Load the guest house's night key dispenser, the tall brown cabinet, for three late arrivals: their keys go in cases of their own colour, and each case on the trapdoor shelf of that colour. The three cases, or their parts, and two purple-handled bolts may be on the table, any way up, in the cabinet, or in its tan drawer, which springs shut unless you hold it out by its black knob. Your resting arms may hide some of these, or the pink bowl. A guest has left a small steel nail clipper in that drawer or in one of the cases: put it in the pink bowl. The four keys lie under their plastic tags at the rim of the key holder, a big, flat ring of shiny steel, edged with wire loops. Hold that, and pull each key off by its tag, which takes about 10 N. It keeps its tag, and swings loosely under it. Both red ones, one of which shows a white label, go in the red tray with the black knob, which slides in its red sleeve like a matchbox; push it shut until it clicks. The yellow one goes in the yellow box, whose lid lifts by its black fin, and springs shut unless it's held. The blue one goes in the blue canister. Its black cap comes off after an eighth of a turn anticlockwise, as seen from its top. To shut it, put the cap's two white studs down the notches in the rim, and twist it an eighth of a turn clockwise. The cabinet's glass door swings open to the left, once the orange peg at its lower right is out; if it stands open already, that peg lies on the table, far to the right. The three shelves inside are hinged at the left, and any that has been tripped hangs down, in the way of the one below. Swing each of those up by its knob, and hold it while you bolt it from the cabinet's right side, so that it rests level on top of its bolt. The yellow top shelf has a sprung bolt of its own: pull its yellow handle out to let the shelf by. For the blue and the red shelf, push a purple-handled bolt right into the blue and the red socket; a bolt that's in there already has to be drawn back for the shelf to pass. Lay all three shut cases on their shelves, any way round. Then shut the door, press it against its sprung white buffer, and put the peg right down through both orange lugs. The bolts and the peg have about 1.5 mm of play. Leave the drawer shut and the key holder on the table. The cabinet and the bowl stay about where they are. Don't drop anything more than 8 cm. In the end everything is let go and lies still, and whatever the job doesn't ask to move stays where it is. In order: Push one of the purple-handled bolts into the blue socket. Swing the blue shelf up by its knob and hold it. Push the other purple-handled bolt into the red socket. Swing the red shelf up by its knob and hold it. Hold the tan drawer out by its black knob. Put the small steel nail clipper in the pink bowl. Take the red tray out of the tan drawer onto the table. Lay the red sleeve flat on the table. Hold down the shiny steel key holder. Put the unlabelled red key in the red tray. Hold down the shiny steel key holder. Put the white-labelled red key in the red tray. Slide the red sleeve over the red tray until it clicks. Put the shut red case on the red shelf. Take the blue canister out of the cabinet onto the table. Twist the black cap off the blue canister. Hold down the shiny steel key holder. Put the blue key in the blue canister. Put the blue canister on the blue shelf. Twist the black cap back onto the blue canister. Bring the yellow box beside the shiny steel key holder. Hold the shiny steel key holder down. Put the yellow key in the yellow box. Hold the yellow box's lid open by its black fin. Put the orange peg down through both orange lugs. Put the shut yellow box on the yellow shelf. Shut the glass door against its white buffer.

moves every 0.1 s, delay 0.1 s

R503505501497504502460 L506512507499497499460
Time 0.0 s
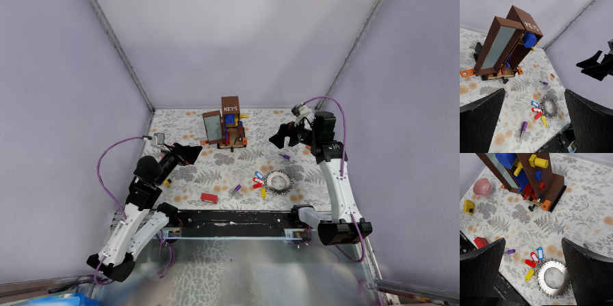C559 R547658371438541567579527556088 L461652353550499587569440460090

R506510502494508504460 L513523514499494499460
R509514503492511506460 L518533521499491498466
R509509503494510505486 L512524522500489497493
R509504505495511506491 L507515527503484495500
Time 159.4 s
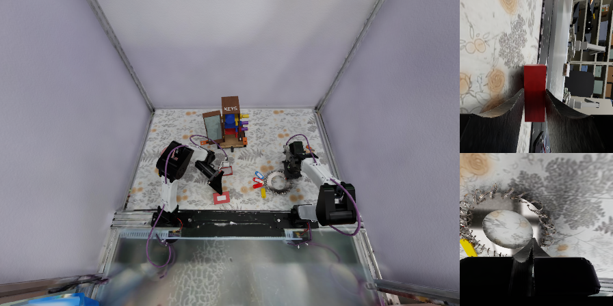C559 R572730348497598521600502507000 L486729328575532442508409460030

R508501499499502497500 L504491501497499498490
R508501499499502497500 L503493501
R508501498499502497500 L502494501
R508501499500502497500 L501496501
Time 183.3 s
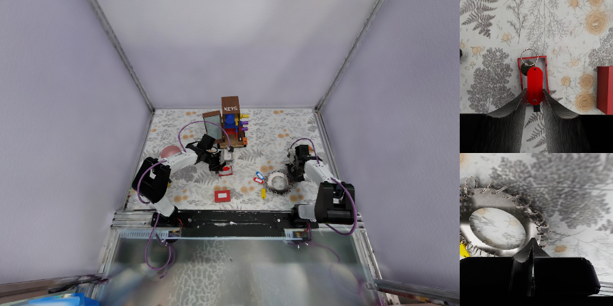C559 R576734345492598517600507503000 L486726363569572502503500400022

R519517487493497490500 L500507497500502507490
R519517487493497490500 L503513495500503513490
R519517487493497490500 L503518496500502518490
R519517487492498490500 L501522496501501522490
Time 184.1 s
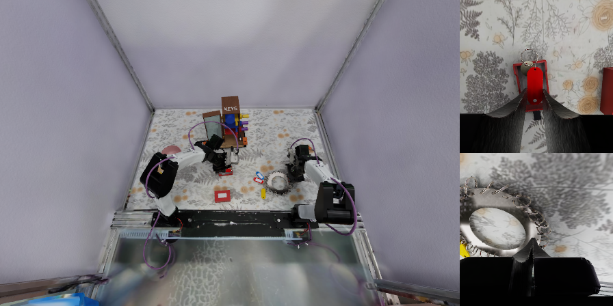C559 R576734345492598517600507503000 L489731362559580498499499400022

R519517487492497490500 L485525497500497505490
R519517487493497490500 L483524496499496507490
R519517487493498490500 L481523495499496508490
R519517487492497490500 L481523495498496509490
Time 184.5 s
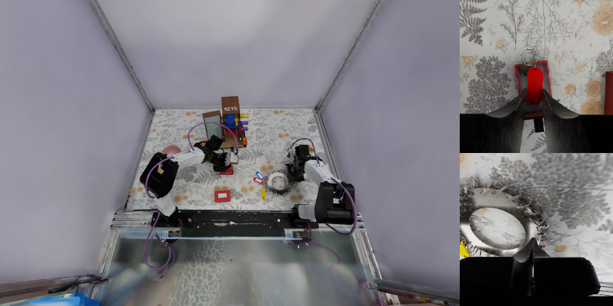C559 R576734345492598517600507503000 L491731363563578499498501400022

R519517487493497490500 L480523495498496509514
R519517487493497490500 L480523494498496510507
R519517487493498490500 L480523494498496510506
R519517487492497490500 L484518494499497508500
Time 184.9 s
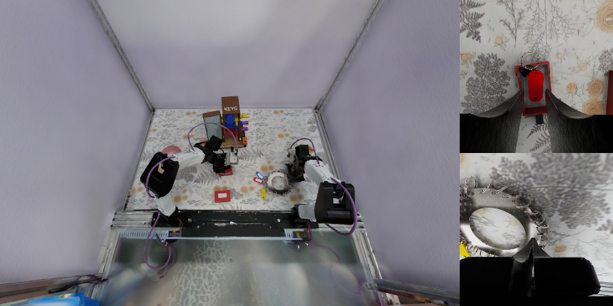C559 R576734345492598517600507503000 L489733363561579500499500400030

R519517487492497490500 L487514495499498506500
R519517487493498490500 L488513494499498506500
R519517487493498490500 L488513494499498506500
R519517487492497490500 L488513494499498506500
R519517487493497490500 L488513494499498506500
R519517487493498490500 L491495498500498504500
R519517487492498490500 L494477502502498503500
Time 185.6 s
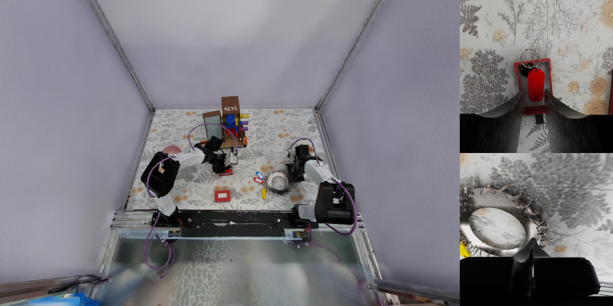C559 R576734345492598517600507503000 L489734363560580500500500400029

R519517487492497490500 L494466501502498503500
R519517487493497490500 L495457503503499502500
R519517487493498490500 L508466497503502502504
R519517487493497490500 L520482490502505502500
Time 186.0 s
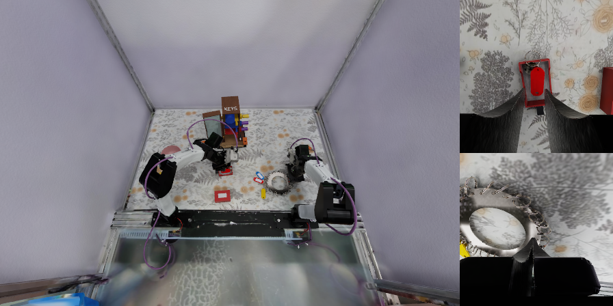C559 R576734345492598517600507503000 L489726364560580500500500400029

R519517487492497490500 L532497483500508502500
R519517487492498490500 L540504479499509502500
R519517487492498490500 L541507481499508502500
R519517487493497490500 L537505486499506501500
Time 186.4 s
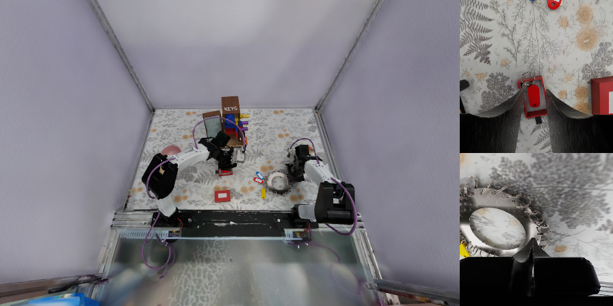C559 R576734345492598517600507503000 L500723360561579495490501400032

R519517487493497490500 L538502487500507501500
R519517487493498490500 L540501488500507500500
R519517487493498490500 L538501487500507500500
R519517487493497490500 L535503484499507501500
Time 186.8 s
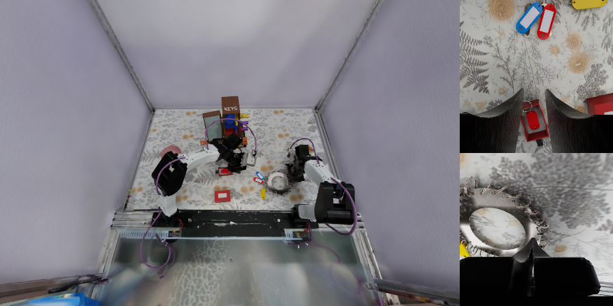C559 R576734345492598517600507503000 L512723357561579490482501402032

R519517487492498490500 L530504485499506501500
R519517487492498490500 L527503487499505501500
R519517487492497490500 L522503488499504501500
R519517487493497490500 L516503489499503501500
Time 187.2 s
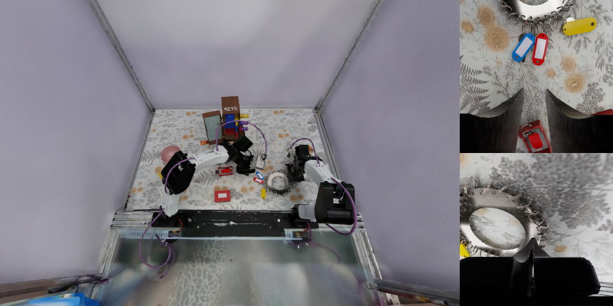C559 R576734345492598517600507503000 L523724354561578485474502403032

R519517487493498490500 L512506490
R519517487493497490500 L508509491499502501500
R519517487492497490500 L506511493
R519517487492498490500 L507511494
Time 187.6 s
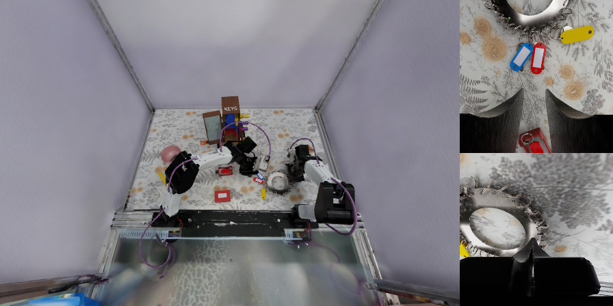C559 R576734345492598517600507503000 L526725353560578483472501404032

R519517487493498490500 L508510495
R519517487493497490500 L510509495500502499500
R519517487492497490500 L509509495
R519517487492497490500 L508507495
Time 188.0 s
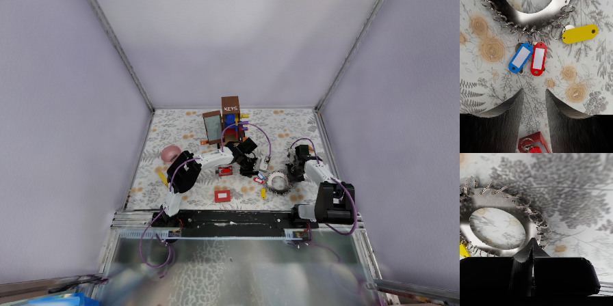C559 R576734345492598517600507503000 L526728353559579482472500404032

R519517487493498490500 L507503495
R519517487493498490500 L507500496
R519517487492497490500 L506500496
R519517487492497490500 L506500496
R519517487493497490500 L506500496
R519517487493498490500 L506500496
R519517487493498490500 L506500496
R519517487492497490500 L506500496
R519517487492497490500 L506500496
R519517487493498490500 L506500496
R519517487493498490500 L505500496
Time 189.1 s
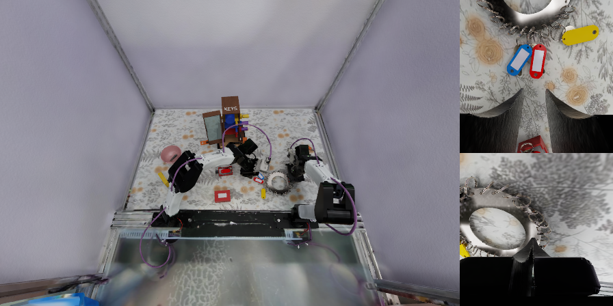C559 R576734345492598517600507503000 L527729352559578482471500404032

R519517487492498490500 L503501498
R519517487492498490500
R519517487492498490500
R519517487493497490500
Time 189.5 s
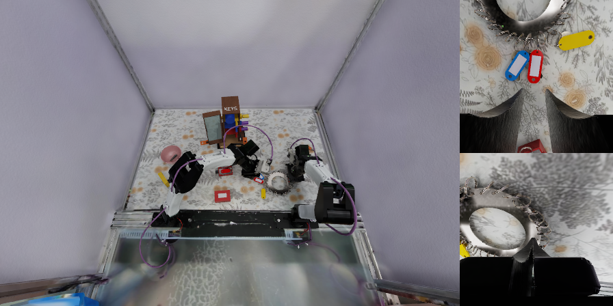C559 R576734345492598517600507503000 L529729351560578481470500405032

R519517487493497490500
R519517487492498490500 L499501500
R519517487493498490500 L499501500
R519517487493498490500
R519517487493497490500
R519517487492497490500
R519517487492498490500
R519517487493498490500
R519517487493497490500
R513506493494497490500 L498501500
R507496499494497490500
R503489502494497490500 L498501500
R498482505495498491500
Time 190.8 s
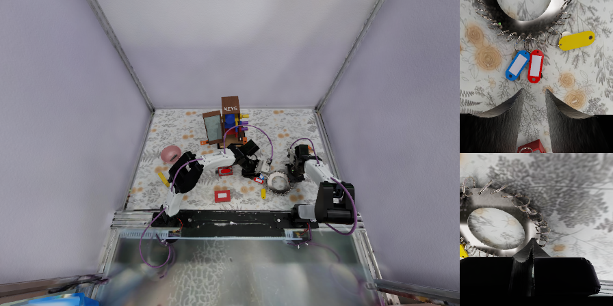C559 R576734345496599515600504504000 L529729351560578481470500405032

R496483507497499495500
R497487507 L498501500
R496498503 L498501500
R492504502 L498501500
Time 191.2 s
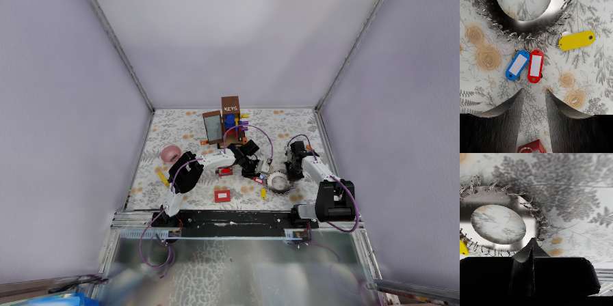C559 R576730345501599513600498506000 L529729351560578481470500405032

R492504504
R494503505
R497502506
R498502506
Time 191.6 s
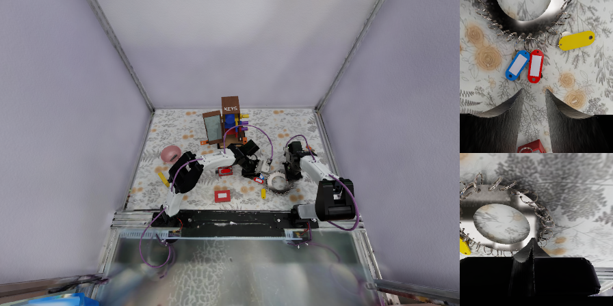C559 R574731345502599511600498506000 L529729351560578481470500405032

R499506501498500500500
R499510498497500500500
R499512495496500500500
R499514494496500500500
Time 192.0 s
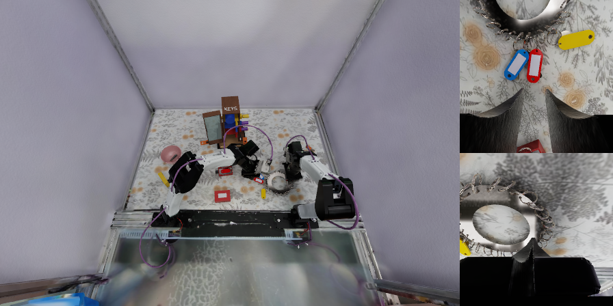C559 R574732344502600510600498505000 L528729351560578481470500405032

R499513496497500500500
R499511498498499500500
R499511499498499501500
R499511499497499500500
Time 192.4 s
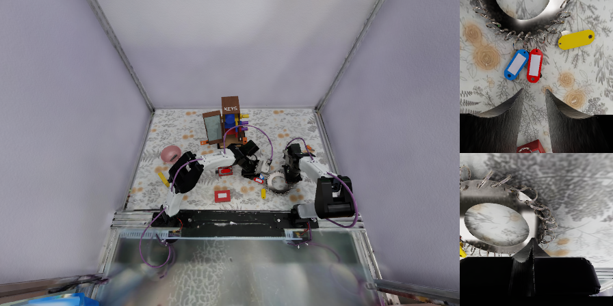C559 R574734342502600507600498505000 L528729351560578481470500405032

R499514497497499500500
R499514497497499500500
R499513497497499500500
R499513497497499500500
R499513497497499500500
R499513497497499500500
R499514497497499500500
R499513497497499500500
R499513497497499500500
R499513497497499500500 L502507502500506500500
R499513497497499500500 L504515505501512500500
R499513497497499500500 L504519504500511500500
R499513497497499500500 L504520503499509500500
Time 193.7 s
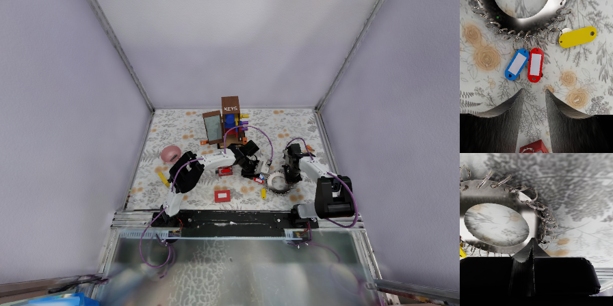C559 R574734342502600507600498505000 L528731352559579480466502406032

R499513497497499500500 L503516500498506499500
R499513497497499500500 L505511499498505498500
R499513497497499500500 L510509496498504498500
R499513497497499500500 L514509493497503498500
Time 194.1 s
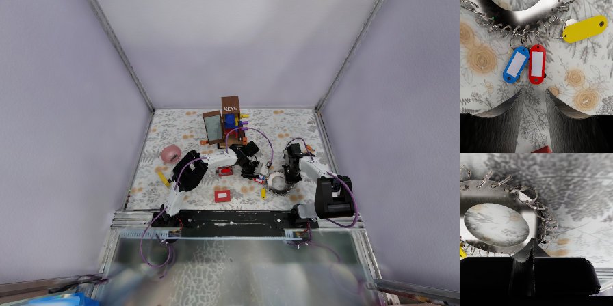C559 R574734342502600507600498505000 L528735352557580479462502407032

R499513497497499500500 L519506491497502498500
R499513497497499500500 L523503489497502498500
R499513497497499500500 L521503491497502498500
R499513497497499500500 L517503492497502498500
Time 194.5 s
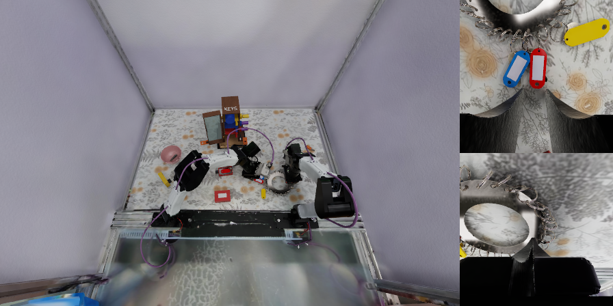C559 R574734342502600507600498505000 L530736352557579478462502408032

R499514497497499500500 L512503494497501499468
R499513497497499500500 L510503495497501499468
R499513497497499500500 L510503496498501499479
R499513497497499500500 L510503497498501499479
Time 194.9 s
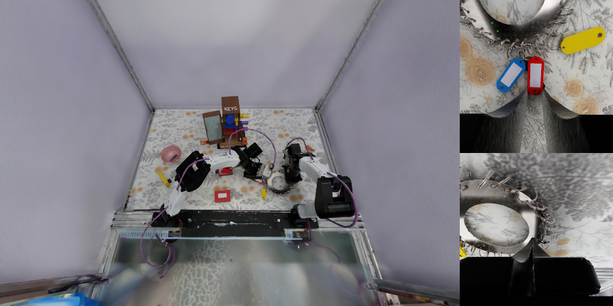C559 R574734342502600507600498505000 L531736351557579477461502408022

R499513497497499500500 L510503497498501499479
R499513497497499500500 L510503497
R499513497497499500500 L510503497
R499513497497499500500 L509500495498497499490
R499513497497499500500 L508497495498493498490
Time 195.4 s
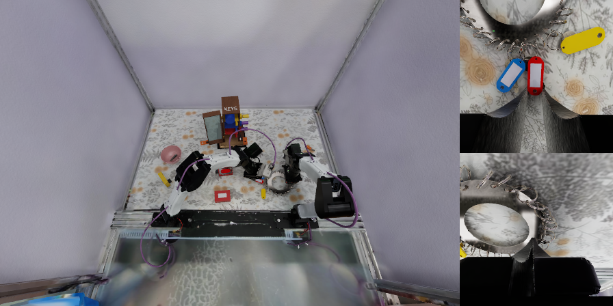C559 R574734342502600507600498505000 L531736351557579477461501408022

R503513497497500500500 L501497498498493498490
R507513497497500501500 L494498500500495498490
R510513496497500501500 L488498502501497498490
R513513496497499500500 L483498501
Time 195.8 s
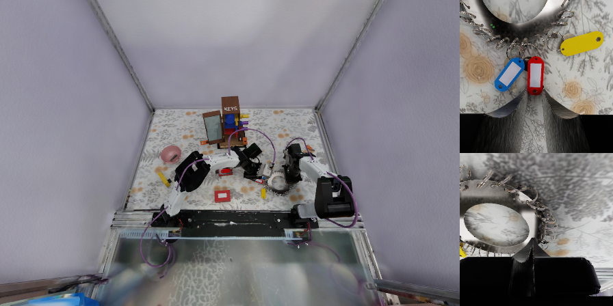C559 R574734342501600507600499504000 L531736350558578478465500406022

R515513495497498499500 L477498501
R518513494497497497500 L471498502
R521513494497496495500 L467498503498499503490
R522514494497496494500 L464499504498498505490
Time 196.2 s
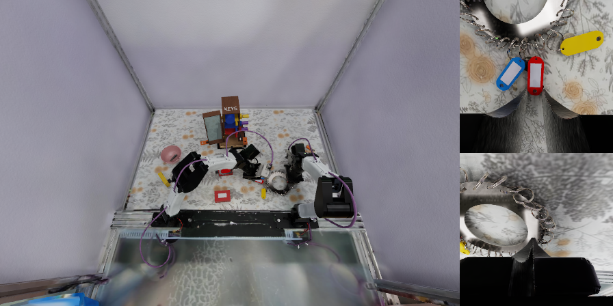C559 R575734342496600507600504501000 L531736350563575480464505407022

R522514494497495493500 L462499505497498506490
R521514493497495492500 L464500505498497507490
R521514493496495491500 L461502505497496509490
R520514493496496490500 L458503506497495510490
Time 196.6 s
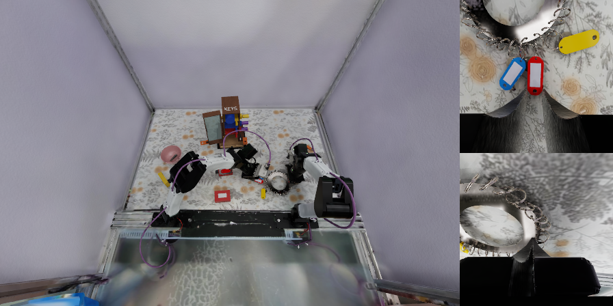C559 R576734342493599507600507502000 L531734350565573478462506408022

R521514493496496490500 L456504506497495511490
R521514493496496490500 L454505507497494511490
R521514493496496490500 L454507507497494512490
R521514493496496490500 L455508507497493513490
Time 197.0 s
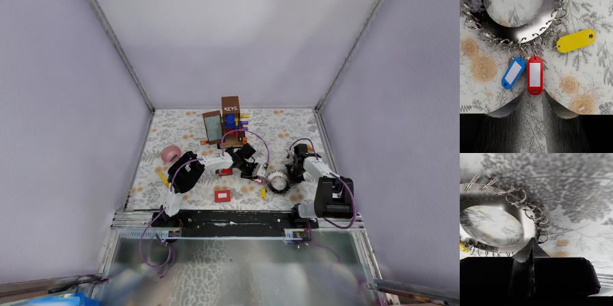C559 R575734342492599507600508502000 L529733350566572477461507408022

R500500500500500500500 L500500500500500500490
L500500500500500500490
L503500497
L498501500
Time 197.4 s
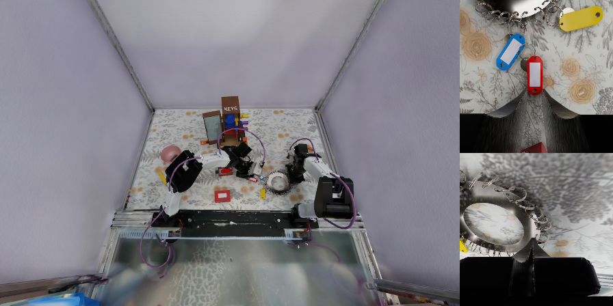C559 R576734342492599508600507502000 L523735351563575479464503407022

L497501502
L497501502
R501482502501500500500 L484490505502497494490
R501463505 L472480508504494487490
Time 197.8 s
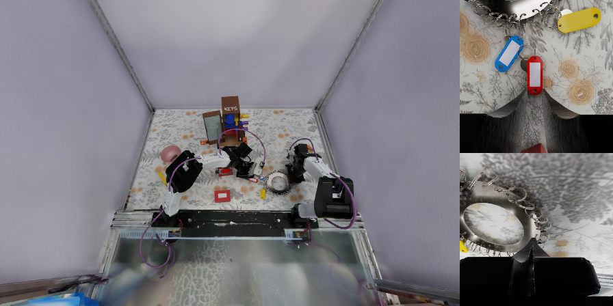C559 R576734342492599507600507502000 L523735352563575479464503407022

R501447505 L462468510507493480490
R500438506 L462457512509492476490
R487459495503493503540 L471455515508493478490
R473483484502487506540 L475460513506493483490
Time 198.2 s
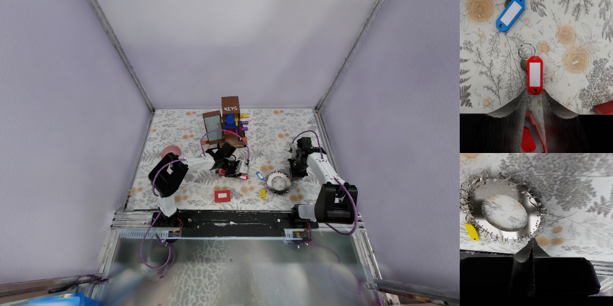C559 R576721345493599512600506502003 L507731354572568489476510404022

R471498482501486507540 L483471509503495489490
R467503485502483509540 L478480508499494496490
R466502490505483511536 L474483509496492502490
R468500495506484510522 L474485508495493504490
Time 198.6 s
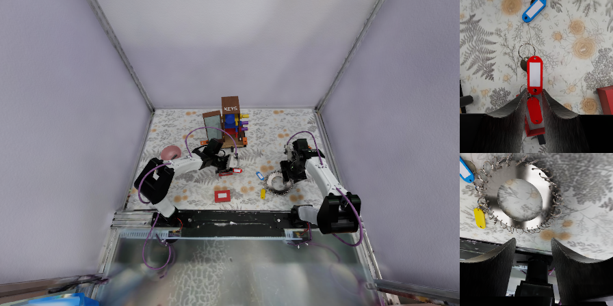C559 R570719340489599513599509514066 L500724359578562498485516402022

R464498498509482512500 L469486508494491507490
R462498501510481513500 L466486509494490509490
R465499501509483512500 L468488508495491509490
R462498500510481512500 L471504504496493509490
